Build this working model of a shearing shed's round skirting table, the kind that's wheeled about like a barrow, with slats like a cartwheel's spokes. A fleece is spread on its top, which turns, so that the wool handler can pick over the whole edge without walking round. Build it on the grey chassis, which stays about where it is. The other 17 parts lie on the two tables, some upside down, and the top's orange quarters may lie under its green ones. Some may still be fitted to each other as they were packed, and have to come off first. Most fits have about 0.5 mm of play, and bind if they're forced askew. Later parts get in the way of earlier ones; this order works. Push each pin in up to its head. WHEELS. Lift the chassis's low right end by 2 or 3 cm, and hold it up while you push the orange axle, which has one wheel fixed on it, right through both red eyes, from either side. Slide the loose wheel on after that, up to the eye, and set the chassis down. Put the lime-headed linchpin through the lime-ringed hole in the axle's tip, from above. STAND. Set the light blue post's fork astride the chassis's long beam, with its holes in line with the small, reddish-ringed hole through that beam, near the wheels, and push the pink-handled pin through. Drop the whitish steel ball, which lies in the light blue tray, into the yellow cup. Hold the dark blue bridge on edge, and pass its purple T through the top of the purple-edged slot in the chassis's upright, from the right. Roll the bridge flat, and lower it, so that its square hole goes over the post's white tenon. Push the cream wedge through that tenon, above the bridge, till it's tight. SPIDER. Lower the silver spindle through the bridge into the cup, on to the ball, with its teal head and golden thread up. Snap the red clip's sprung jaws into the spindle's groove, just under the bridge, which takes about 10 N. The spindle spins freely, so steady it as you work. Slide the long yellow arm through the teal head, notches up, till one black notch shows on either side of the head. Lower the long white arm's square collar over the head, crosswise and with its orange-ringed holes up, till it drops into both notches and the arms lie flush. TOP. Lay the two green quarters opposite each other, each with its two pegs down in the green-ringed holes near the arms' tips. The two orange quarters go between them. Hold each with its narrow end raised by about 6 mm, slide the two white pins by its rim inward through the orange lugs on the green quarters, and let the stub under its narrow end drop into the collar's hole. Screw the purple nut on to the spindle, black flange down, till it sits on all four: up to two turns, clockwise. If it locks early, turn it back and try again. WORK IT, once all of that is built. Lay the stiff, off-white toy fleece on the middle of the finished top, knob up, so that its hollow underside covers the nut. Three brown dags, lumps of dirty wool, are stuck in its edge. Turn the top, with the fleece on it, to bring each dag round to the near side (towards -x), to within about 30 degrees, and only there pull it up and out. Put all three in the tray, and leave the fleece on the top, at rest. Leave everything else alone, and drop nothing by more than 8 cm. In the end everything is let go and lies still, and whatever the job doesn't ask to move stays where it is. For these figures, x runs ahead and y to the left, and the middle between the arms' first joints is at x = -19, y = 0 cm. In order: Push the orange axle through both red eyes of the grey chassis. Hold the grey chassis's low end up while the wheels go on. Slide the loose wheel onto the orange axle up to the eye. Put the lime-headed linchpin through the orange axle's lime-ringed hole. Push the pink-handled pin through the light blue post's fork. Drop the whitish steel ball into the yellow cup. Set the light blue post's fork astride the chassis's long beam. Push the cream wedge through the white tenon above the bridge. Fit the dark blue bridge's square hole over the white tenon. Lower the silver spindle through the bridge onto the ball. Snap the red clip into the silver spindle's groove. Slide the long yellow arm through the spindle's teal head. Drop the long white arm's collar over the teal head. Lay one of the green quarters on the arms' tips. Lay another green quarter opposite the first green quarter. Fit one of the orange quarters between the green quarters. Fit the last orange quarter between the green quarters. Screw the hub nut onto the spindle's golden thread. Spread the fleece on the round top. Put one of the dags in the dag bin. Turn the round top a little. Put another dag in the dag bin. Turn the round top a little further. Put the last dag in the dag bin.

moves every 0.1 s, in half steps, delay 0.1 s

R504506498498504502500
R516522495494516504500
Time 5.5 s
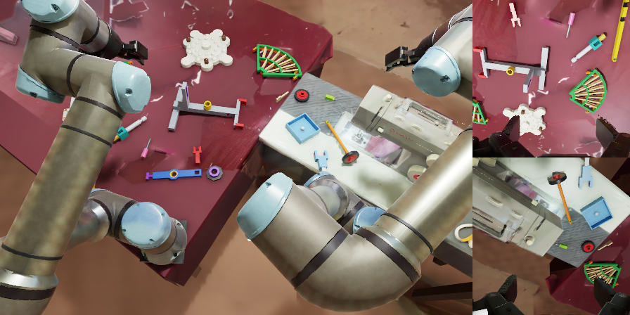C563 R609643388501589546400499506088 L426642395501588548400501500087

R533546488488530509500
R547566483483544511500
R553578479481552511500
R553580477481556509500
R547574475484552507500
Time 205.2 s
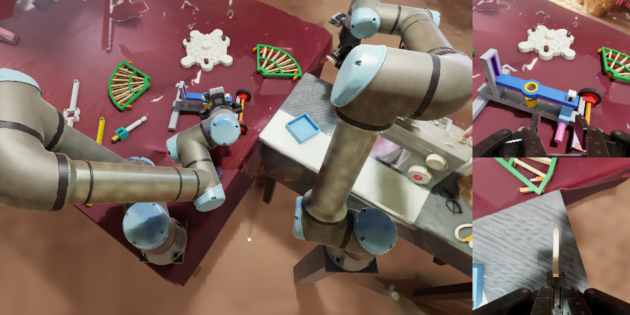C563 R596705454500600499580500560007 L485705407492565576598492518044

L528532526504512502500
L526536527506514504500
L522536527506514504500
L517540525506514506500
L512538525508512504500
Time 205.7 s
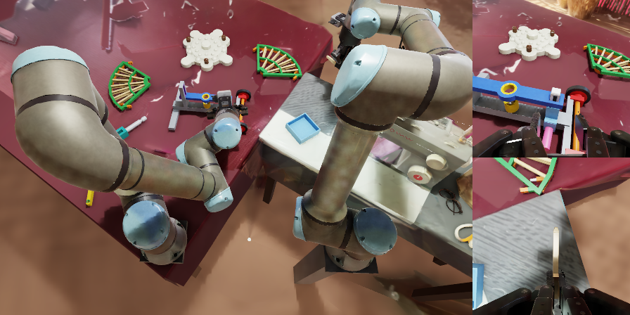C563 R596705454500600499580500560007 L491712413499562579600493507044

L507538524508512504500
L501536522508512504500
L497532520508512506500
L493530516508512506500
L491526513508510506500
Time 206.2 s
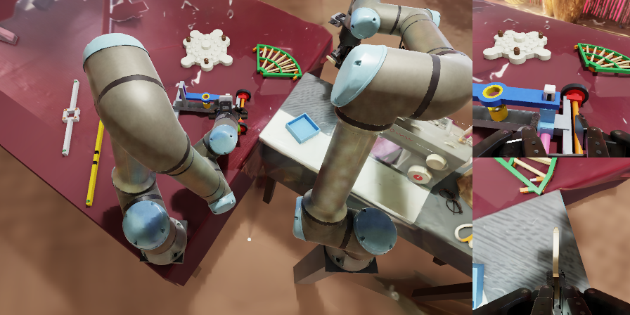C563 R596705454500600499580500560007 L492720418505556583600496497044

L488524509508510506500
L488520507508508504500
L486516507506506504500
L490512505504504502500
L494506502
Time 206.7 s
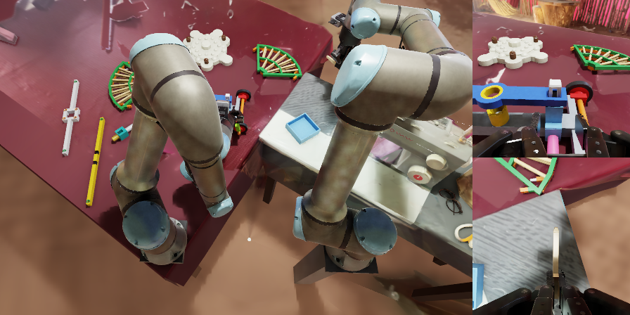C563 R596705454500600499580500560007 L490725420508551586600500491044

L498504500
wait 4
R498500502500498500494
R488500505502492500494
R474500508502482500494
R459500512502470500494
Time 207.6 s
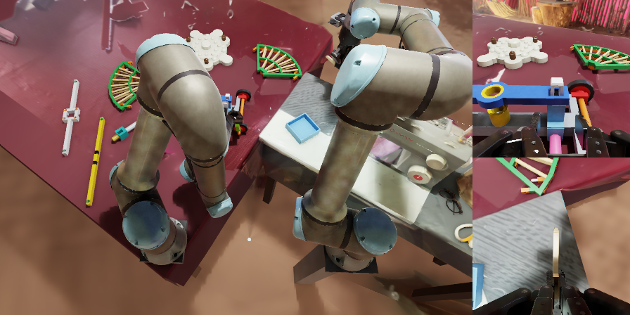C563 R595705454500600500578500562007 L489725420509551586599500490044

R445502515502460498494
R433502518502452498494
R421502519502444498494
R411500519502438498494
R399502518502432498494
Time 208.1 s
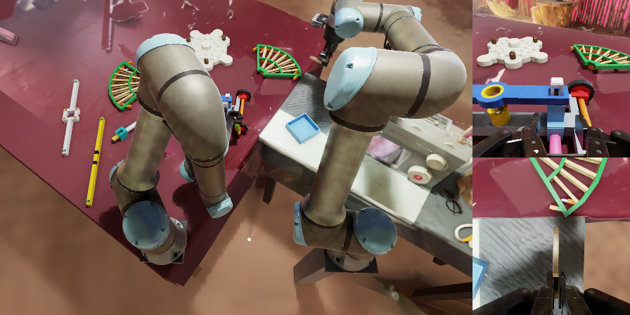C563 R581705458501600501552498585007 L489725420509551586599500490044

R391502516502428498494
R385502515502422498494
R378502511504420496494
R374502507504418496494
R370502502504416496494
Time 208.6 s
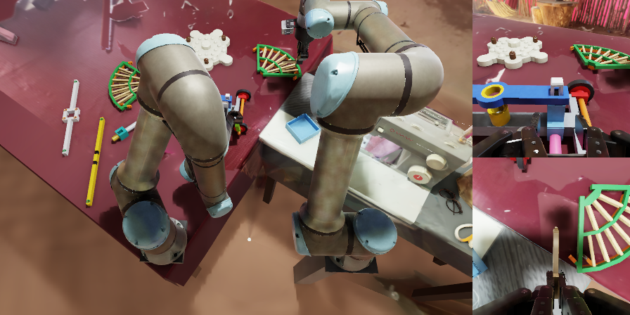C563 R556706461501600504496496600007 L489725420509551586599500490044

R370502498502416496494
R369504492504416496494
R371502490504418496494
R375504485504420496494
R379502481502424496494
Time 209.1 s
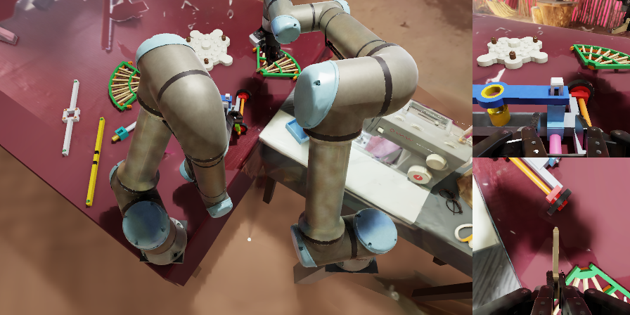C563 R527707459501600507436495577007 L489725420509551586599500490044

R385504479502428496494
R392502476504432496494
R402504476504438496494
R414502475504446496494
R427502478502454496494
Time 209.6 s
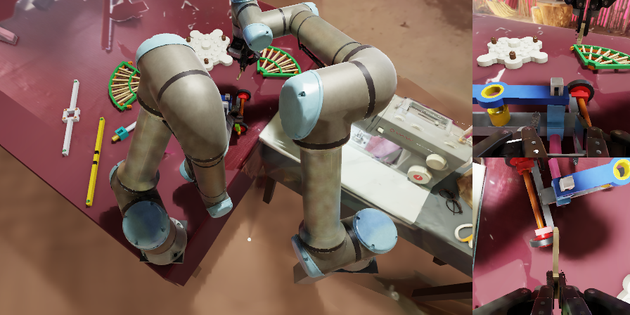C563 R503707454500600510406497533007 L489725420509551586599500490044

R441502481502464496494
R457502486502472498494
R473502492500484498494
R488500497500492500494
R494500498
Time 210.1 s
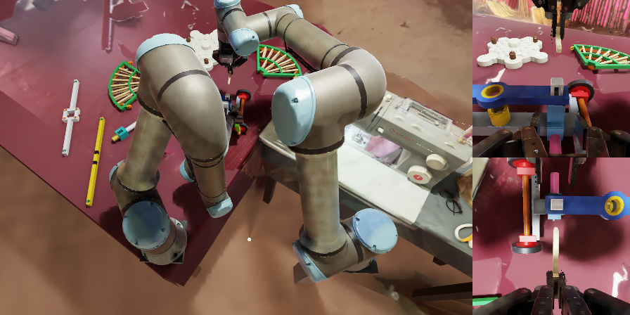C563 R493707451499599510401498510007 L489725420509551586599500490044

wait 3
R500510500 L500502506
R500520500 L501506512
R500528500 L501508516
R500528498 L503508514
R500526498 L503508514
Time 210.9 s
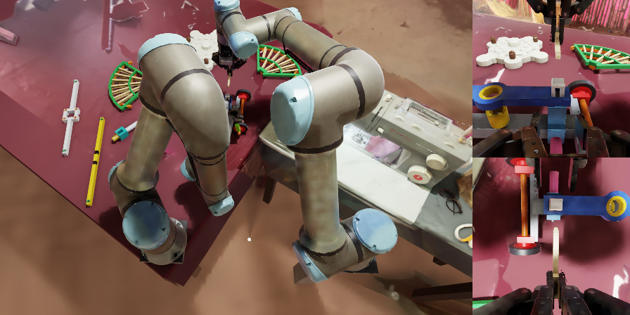C563 R492710451499599511400498510007 L489726422509551586599500490044

R500522498 L503506512
R500520498 L501506512
R498518496 L503506510
R498518494 L503506512
R498516494 L503506512
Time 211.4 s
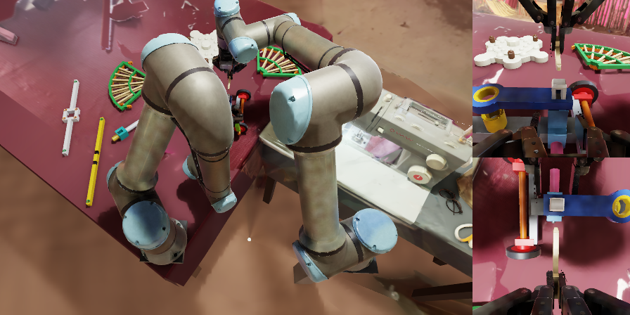C563 R492714450499599511400498509007 L489728424509551586599500490044

R500516496 L501504510
R500514496 L502506508
R500514496 L502504508
R500512496 L502504508
R500510498 L500502506
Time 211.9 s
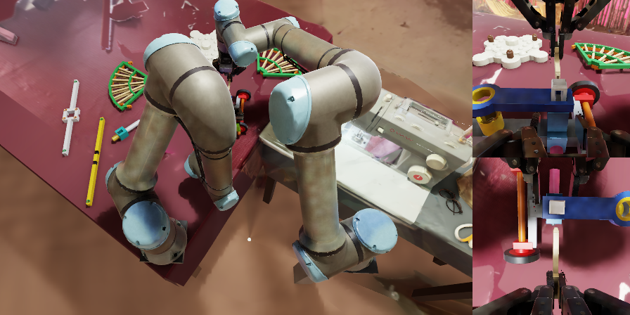C563 R492717450499599510400498509007 L490729426509551586599500490044

R498508498 L502502506
R498506496 L502502506
R498506496 L502502506
R500506496 L500504504
R500504498 L500502506
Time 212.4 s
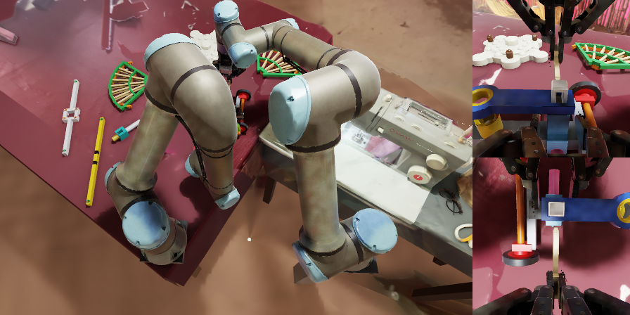C563 R492718449499599510400498509007 L490730428509551586599500490044

R500504498 L500502506
R500504498 L502502506
R500504496 L502502504
R500504496 L502502506
L500502506
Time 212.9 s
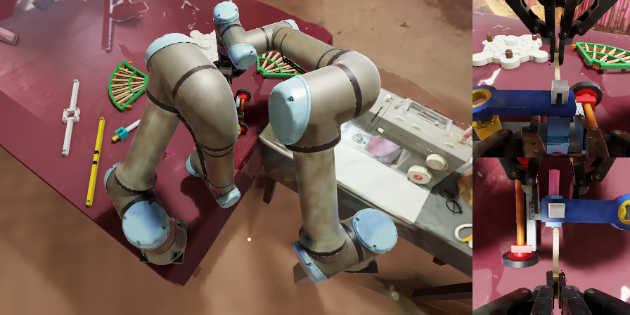C563 R492719449499599510400498509007 L490730429509551586599500490044

L502502506
L502502504
L502502504
L500502502500500502460
L500500502500500500460
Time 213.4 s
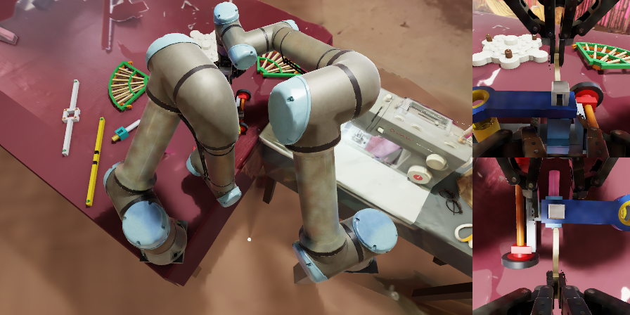C563 R492719449499599510400498509007 L490731430509551586599500490043

L500500500500500500460
L502498500502500500472
L502498500502500500475
L502498500500500500475
L500500500500500500475
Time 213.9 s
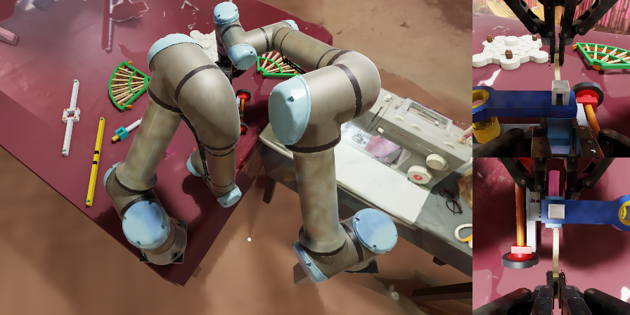C563 R492719449499599510400498509007 L490731430508550586599501490025

hold
hold
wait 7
R500498500502502498494
R500496498
R502494498
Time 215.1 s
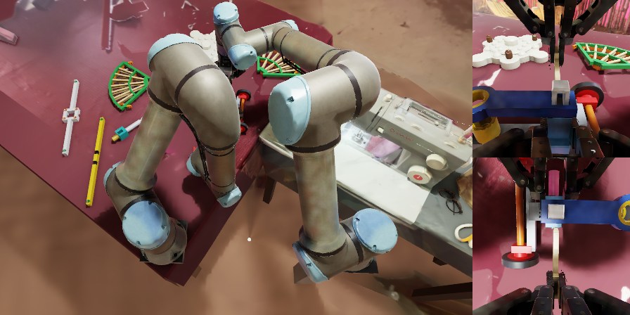C563 R492719448500599511401499510007 L490731430508550586599501490025

R502496496502500498494
R502498494
R500500494
hold
R500500498
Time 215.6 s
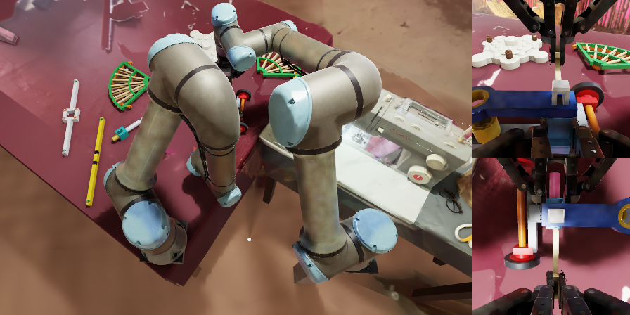C563 R492718447501599512401500510007 L490731430508550586599501490025

R500500496
hold
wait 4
R500498498
hold
R500498496
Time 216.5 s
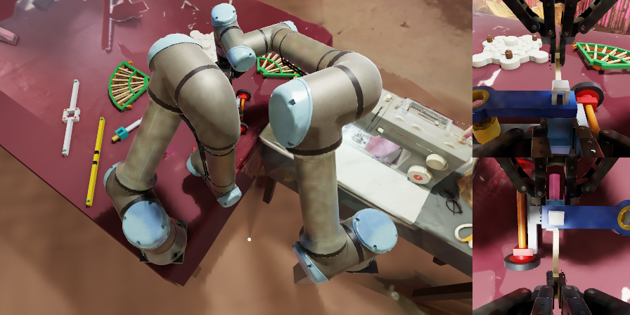C563 R492718447501599512401500510007 L490731430508550586599501490025

R500500494
R500500494
R500498494
R500498496
R500498494
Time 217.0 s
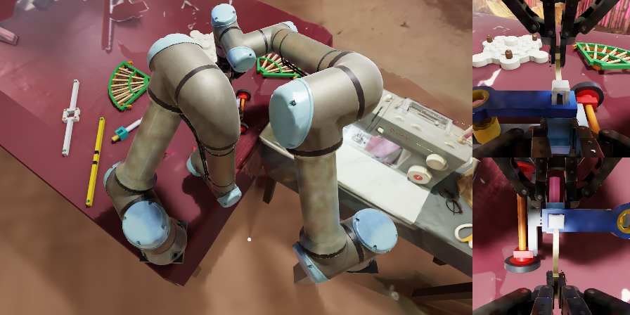C563 R492718446501599512401500510007 L490731430508550586599501490025

R500500494
R499500490
R499500490
R497500486
R497500486
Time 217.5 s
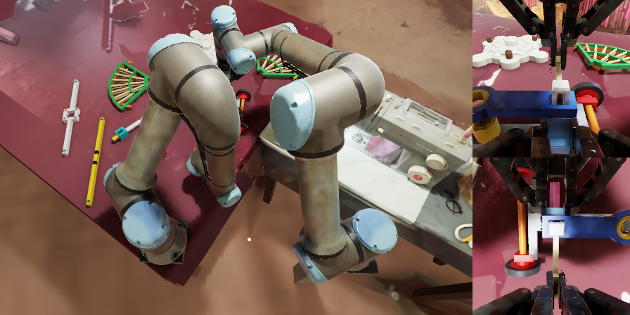C563 R492718444501599512401500510007 L490731430508550586599501490025

R499500484
R499500484
R499500488
R499500488
R499502490
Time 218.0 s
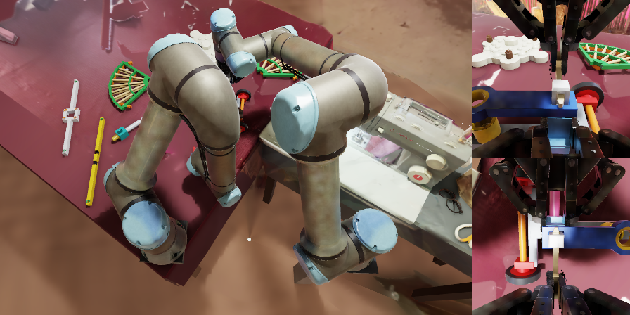C563 R491718441501599512401500510007 L490731430508550586599501490025

R499502488
R500500492
R500500492
R500500492
R500502492
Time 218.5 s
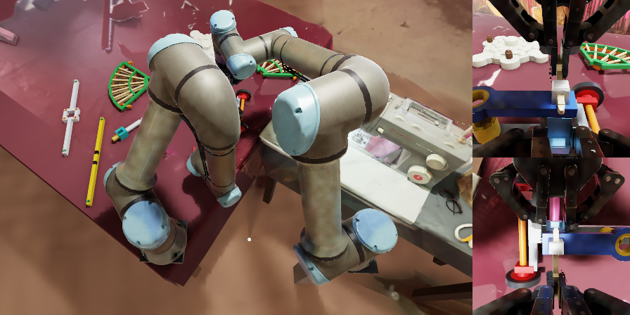C563 R491718439501599512401500510007 L490731430508550586599501490025

R500500492
R500500496
R500500494
R500500496
R500500494
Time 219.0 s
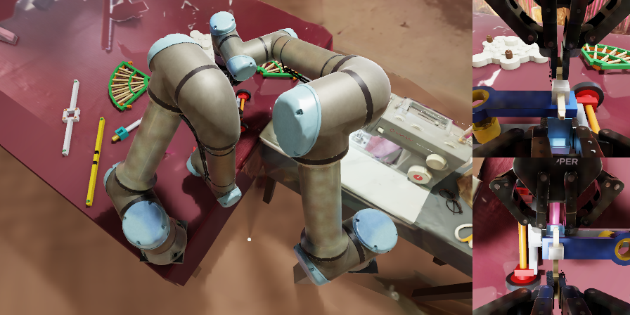C563 R491718437501599512401500510007 L490731430508550586599501490025

R500500496
R500500494
R500502494
R500502494
R500502494
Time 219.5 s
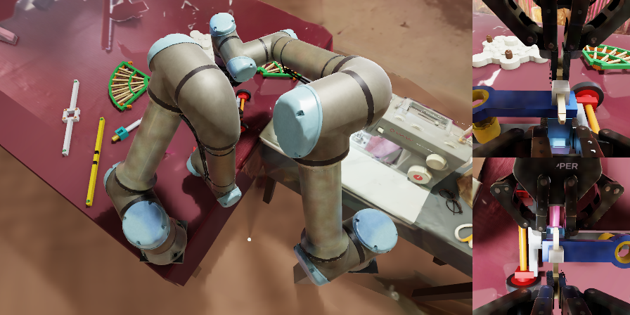C563 R491718437501599512401500510007 L490731430508550586599501490025

R500502492
R500502492
R500502492
R498502492
R498502494
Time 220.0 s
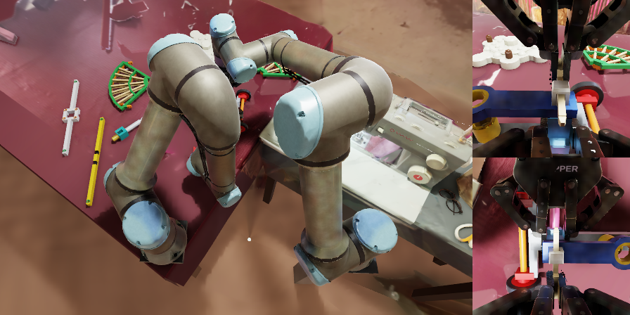C563 R491718436501599512401500511007 L490731430508550586599501490025

R498502494
R498502494
R498502494
R500502494
R500502494
R498502494
R498502494
R498502496
R498502496
R498502496
R498502496
R498502496
R498502496
R498502496
R498502498
R498502500
R500502500
R500502502
R500502502 L500498502500500500520
R500502504 L500498502500500500520
R500502504500500500516 L500496496500500500520
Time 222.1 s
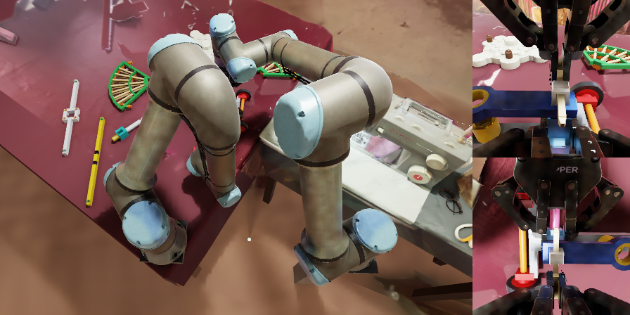C563 R491718436501599512401500510007 L490731430508550586599501490028

R500502502500500500516 L499496488500500500513
R500498502500500500516 L499490480
R500492500500500500505 L498486474
R500490500 L498482472
R500480498 L496482470
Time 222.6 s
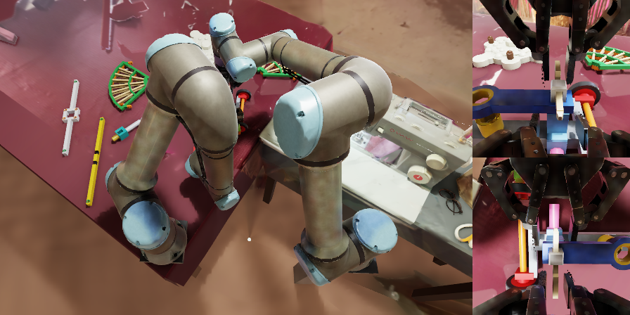C563 R491718436501599512401500510022 L490729426508550586599500490045

R500474500 L496482472
R500468498 L496484470
R500474498 L499486476
R500478498500500500510 L497488476
R498484498500500500510 L497486478
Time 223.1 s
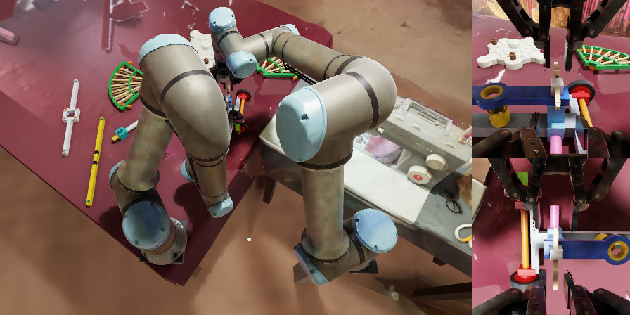C563 R491713436501599512401500510023 L489725420508550586599500490045

R498486498500500500509 L497486476
R498486498 L499488478
R500486500 L499490480
R500488500 L497492482
R500490500 L497490486
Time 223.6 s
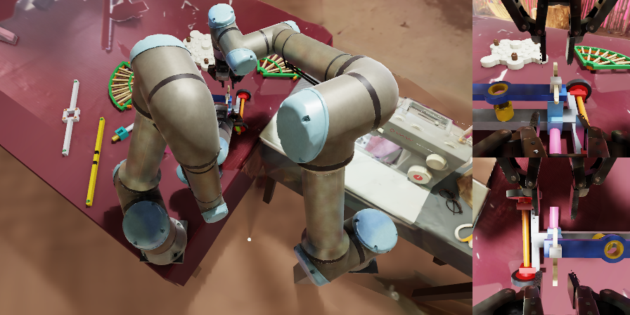C563 R491710435501599512401500510032 L489723415508550586599500490045

R500490500 L497492486
R498492500 L499494490
R498492500500500500517 L499496490
R498492500500500500517 L500496492
R500492500500500500516 L497494490
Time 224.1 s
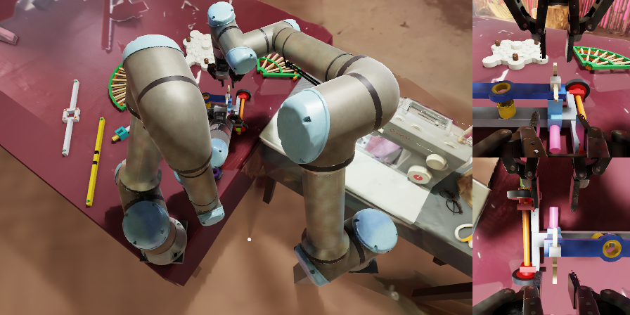C563 R491709435501599512401500510040 L489721413508550586599500490045

R500494500 L498496492
R500494500 L498496492
R500494500 L500496492
R500494500 L500496492
R500494500 L500496494
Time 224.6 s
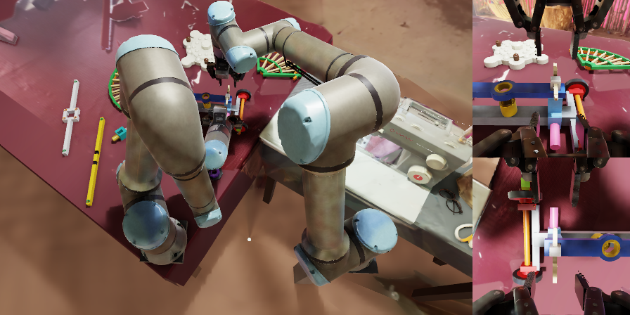C563 R491708435501599512401500510049 L488720411508550586599500490045

R500494500 L498498494
R500494500 L498498494
R500494500 L498498494
R500496500 L500496496
L500496496
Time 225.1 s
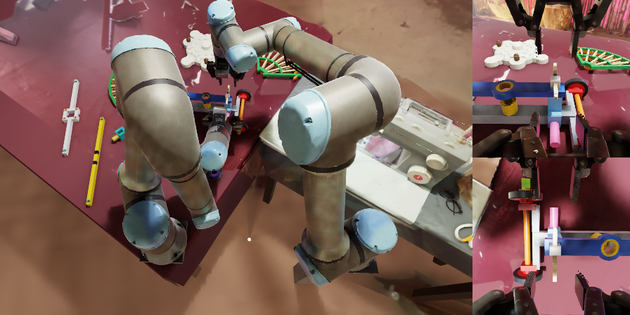C563 R491707435501599512401500510049 L488719410508550586599500490045

R500498500 L500498494
R500498500 L498498496
R500496500500500500507
R500494498500500500507
R500492498500500500507
